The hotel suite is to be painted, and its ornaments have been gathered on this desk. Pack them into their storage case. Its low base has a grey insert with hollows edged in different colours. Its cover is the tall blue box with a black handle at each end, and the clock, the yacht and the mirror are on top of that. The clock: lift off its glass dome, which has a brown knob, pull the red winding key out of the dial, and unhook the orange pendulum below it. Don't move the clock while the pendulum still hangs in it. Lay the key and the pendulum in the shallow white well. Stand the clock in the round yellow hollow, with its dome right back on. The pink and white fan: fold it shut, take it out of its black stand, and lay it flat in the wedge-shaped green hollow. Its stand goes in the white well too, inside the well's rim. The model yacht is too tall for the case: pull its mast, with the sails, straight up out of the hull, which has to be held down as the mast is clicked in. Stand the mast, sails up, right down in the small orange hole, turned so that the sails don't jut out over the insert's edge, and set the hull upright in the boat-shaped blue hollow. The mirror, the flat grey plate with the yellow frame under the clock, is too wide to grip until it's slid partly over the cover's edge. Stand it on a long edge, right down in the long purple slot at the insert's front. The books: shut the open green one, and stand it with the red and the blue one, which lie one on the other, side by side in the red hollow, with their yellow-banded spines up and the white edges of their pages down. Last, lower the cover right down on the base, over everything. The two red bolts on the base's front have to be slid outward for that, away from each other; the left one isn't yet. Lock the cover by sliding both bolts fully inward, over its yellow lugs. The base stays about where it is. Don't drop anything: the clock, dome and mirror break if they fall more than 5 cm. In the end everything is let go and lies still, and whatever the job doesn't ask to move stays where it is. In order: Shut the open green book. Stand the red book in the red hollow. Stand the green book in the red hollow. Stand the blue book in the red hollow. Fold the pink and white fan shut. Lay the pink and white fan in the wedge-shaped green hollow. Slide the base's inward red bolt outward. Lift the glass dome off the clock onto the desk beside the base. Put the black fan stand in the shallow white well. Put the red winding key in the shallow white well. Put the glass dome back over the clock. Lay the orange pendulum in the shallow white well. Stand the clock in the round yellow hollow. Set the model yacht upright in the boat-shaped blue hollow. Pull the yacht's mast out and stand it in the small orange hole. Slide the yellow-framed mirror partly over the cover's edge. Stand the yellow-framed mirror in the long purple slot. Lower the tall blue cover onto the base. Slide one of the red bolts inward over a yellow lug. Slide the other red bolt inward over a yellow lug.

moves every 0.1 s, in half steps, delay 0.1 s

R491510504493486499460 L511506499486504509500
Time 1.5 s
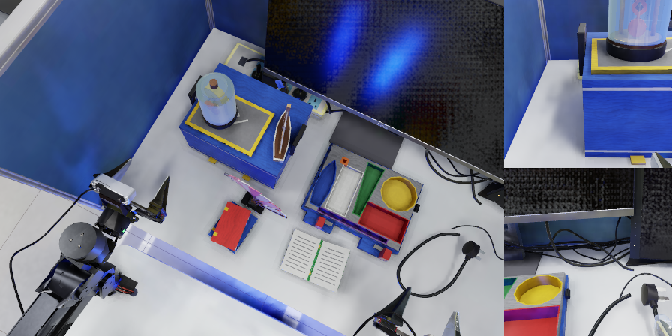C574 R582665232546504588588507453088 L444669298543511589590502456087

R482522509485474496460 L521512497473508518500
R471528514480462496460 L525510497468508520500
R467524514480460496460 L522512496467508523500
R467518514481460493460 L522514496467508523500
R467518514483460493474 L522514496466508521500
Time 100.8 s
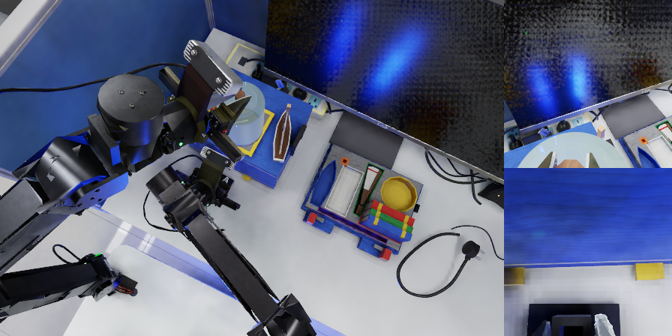C574 R479699301530577557587502452022 L497610310571538559564500423015

R521438465496494500490
R534432466504492498490
R548430466510488497490
R551436469512486501490
R531448490512492503490
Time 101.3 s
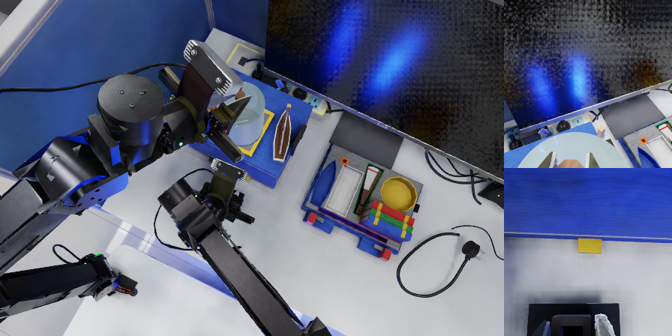C574 R487693289526581553591498458022 L497610310571538559564500423015

R533452491512488501490
R545454478511484499490
R558444472511480499490
R535448494513488500490
R534454497512482501490
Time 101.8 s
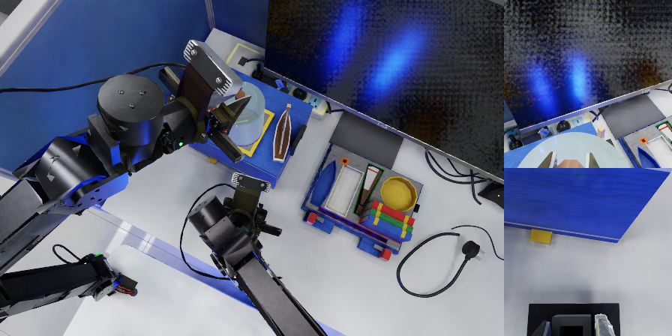C574 R497687282519581556595499469022 L497610310571538559564500423015

R549458485509474500490
R552454488511474499490
R554450496513470500490
R554456492509462500490
R538462500509474500490
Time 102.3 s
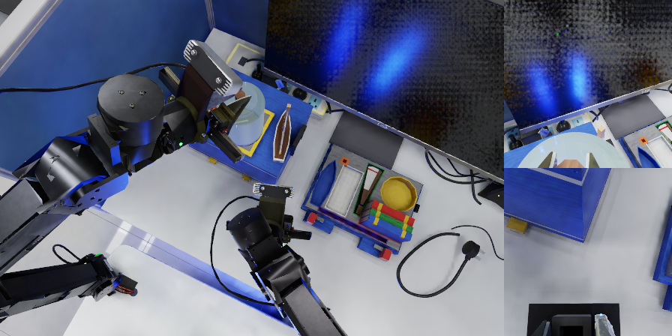C574 R509682276505581558599501490022 L497610310571538559564500423015

R537464507511472499490
R543466502509462500490
R558464505510458497490
R555466513513456498490
R546474518511454499490
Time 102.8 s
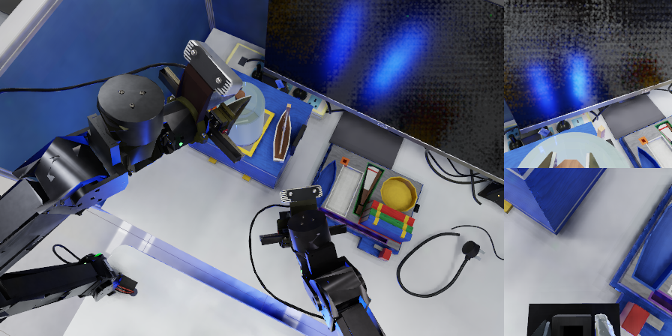C574 R522679274489581557599502516022 L497610310571538559564500423015

R544478521510452497490
R539480526510452497490
R539484530508452498490
R532486529508458498490 L515520480500508500490
R525488524508464498490 L528538462500514500490
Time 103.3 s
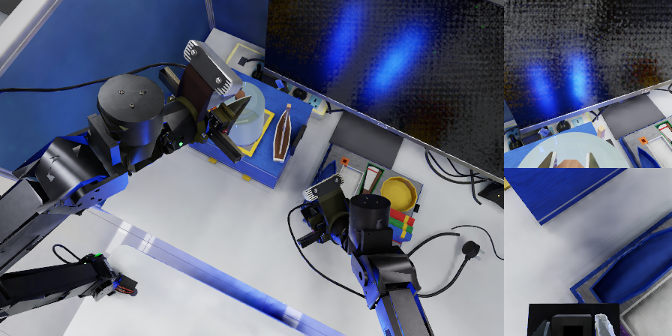C574 R534679278470581551588503548022 L497610310571537559564500423015

R521486521508466498490 L537550449500518500490
R512484516508476498490 L526530465500512500490
R512484516508478498490 L524526466502512499490
R516486519507474501490 L529532459503514496490
R523488520507470501490 L536548450502518499490
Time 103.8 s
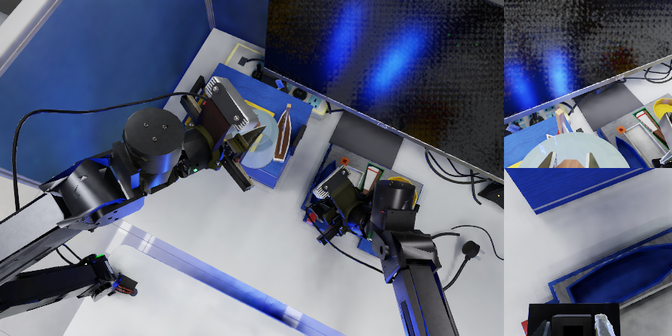C574 R539680281460581544576502565022 L503620300577538551555500417015

R516486515506478499490 L526532465500514500490
R513486514504478500490 L524526466502512499490
R515486517505472502490 L529532459504514498490
R522490518505470502490 L536548450500518500490
R514488511505478502490 L524532466500512500490
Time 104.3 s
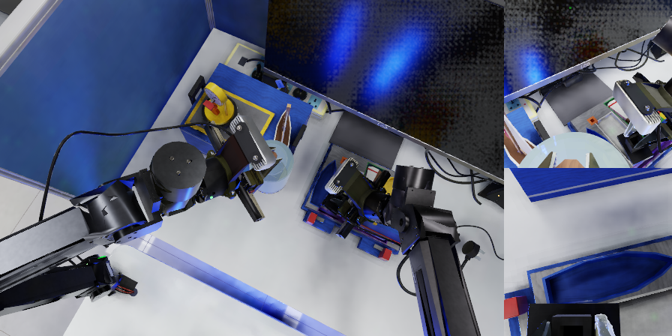C574 R545681285453581536563502578022 L510629290583538542545500411015

R513490514505478502490 L526528465502512499490
R518492523505472502490 L531538458502514499490
R526498527505470502490 L537552449500518500490
R518496514504478500490 L526536465500514500490
R513506523504486503490 L524532466502514499490
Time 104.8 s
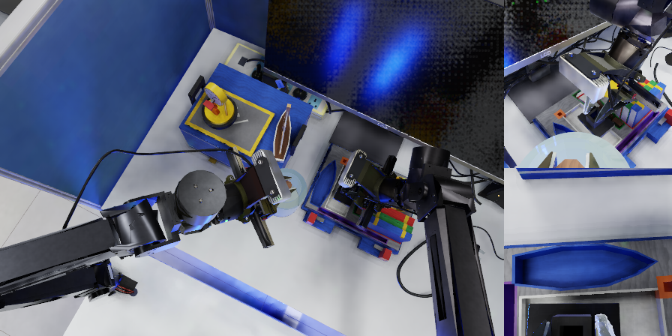C574 R552684290448581527548502588022 L517639280587538532534500406015

R515516540504490503490 L527538460502514499490
R521528552505492502490 L533554449500516500490
R516514532504496503490 L523540465500512500490
R502492514505496502490 L518538469502510499490
R495478504506498504490 L519546466501510497490
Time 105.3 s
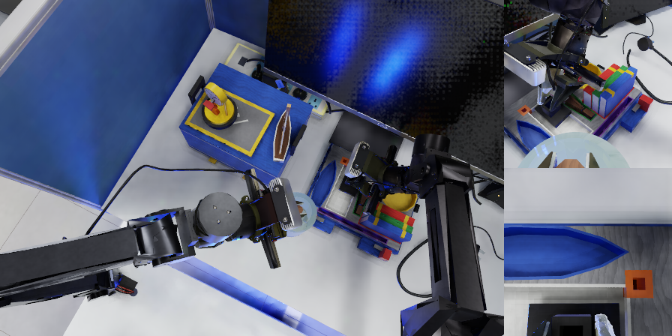C574 R557692297447581524543502590022 L522648272590538523525500403015

R493480503505498502490 L518554463500510500490
R493480503 L509556469501506502490
R493482503 L504550476
R493482503 L502548481502502499490
R493482503 L500530491
